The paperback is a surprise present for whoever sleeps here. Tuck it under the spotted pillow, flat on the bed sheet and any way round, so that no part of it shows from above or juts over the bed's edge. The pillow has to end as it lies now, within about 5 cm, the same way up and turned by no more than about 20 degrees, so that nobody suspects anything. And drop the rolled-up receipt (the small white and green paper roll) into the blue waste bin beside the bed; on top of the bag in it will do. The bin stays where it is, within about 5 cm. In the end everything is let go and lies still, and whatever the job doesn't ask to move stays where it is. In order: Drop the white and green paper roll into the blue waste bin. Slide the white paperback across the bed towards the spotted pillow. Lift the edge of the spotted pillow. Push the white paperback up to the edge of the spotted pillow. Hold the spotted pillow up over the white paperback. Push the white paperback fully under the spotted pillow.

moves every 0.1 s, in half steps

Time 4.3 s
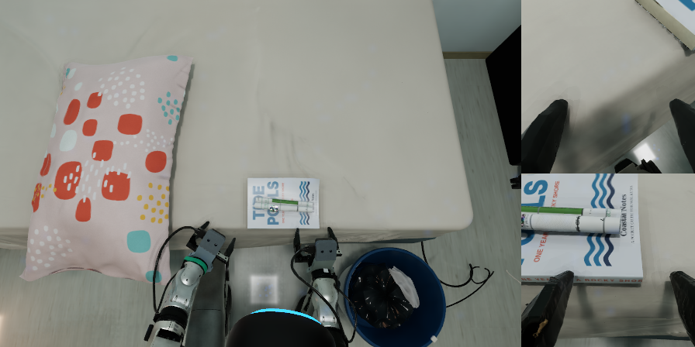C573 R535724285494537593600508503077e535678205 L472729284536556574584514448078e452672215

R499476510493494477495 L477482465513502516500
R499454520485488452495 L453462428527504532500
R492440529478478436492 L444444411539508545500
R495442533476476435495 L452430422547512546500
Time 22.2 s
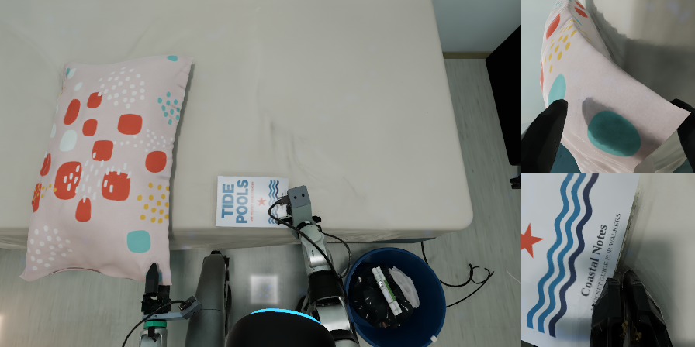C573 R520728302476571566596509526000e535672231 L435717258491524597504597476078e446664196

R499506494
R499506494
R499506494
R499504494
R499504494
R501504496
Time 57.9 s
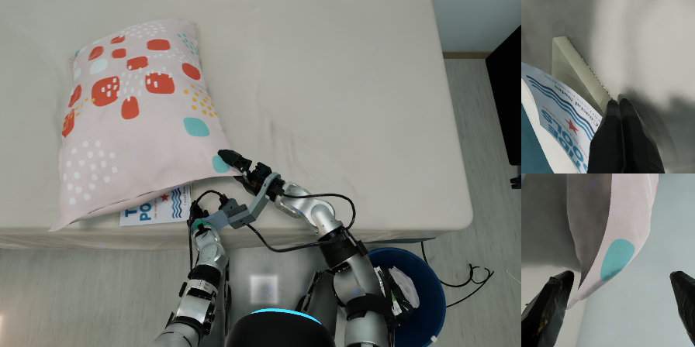C573 R480667313419522555482402512078e543653250 L452727302463565567534576445000e467671236

L504502499
L504502499
L504502499
L504502499
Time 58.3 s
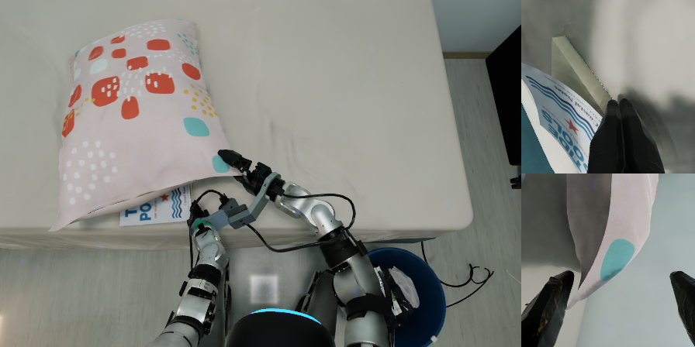C573 R480667313419522555482402512078e543653250 L452727302463565566534576445000e467671236

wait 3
L480502501500500502500
L458502502503500504500
L440500503
L429502500503496506500
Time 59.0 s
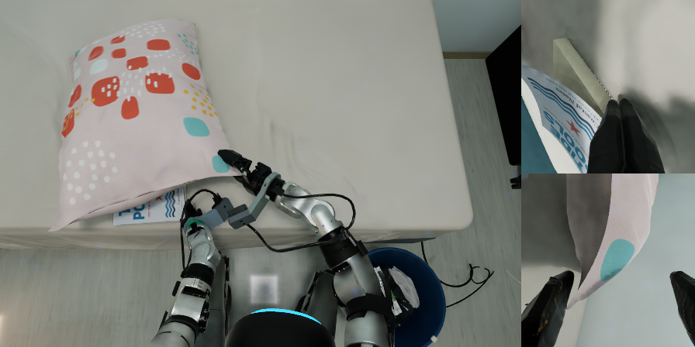C573 R480667313419522555482402512078e543653250 L446727303462564567533577445000e463671237

L429502500503494506500
L429502500505494505500
L431502500505496503500
L429502498503496506500
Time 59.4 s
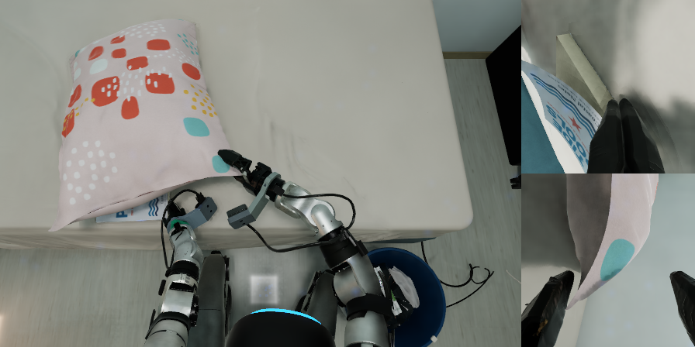C573 R480667313419522555482402512078e543653250 L434727303459560568531580448000e459669239

L445502500503496504500
L459502498505496503500
L486494486504498497500
L502486471501498494500
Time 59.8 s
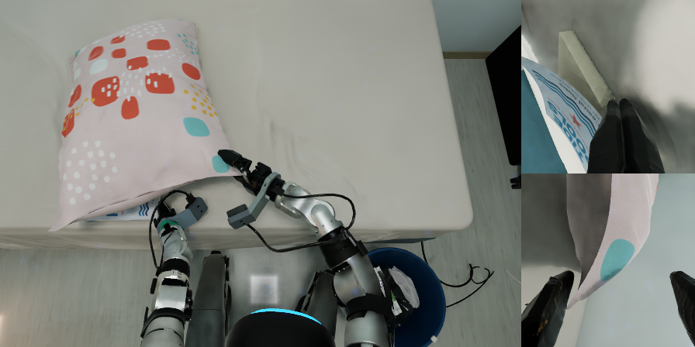C573 R480667313419522555482402512078e543653250 L429727302458559569531581450000e456668238

L510458442502496488500
L512438419504494483500
L510414416510494482500
L504396431516494485500
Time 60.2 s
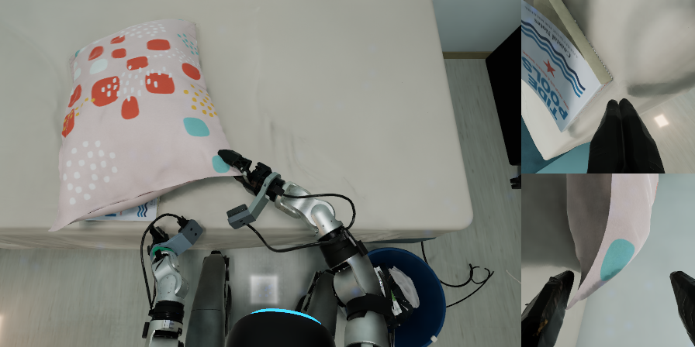C573 R480667313419522555482402512078e543653250 L429722283461568562543573447000e452672215

L479394438521486491500
L458398437525478494500
L430400440528468498500
L418404437526464500500
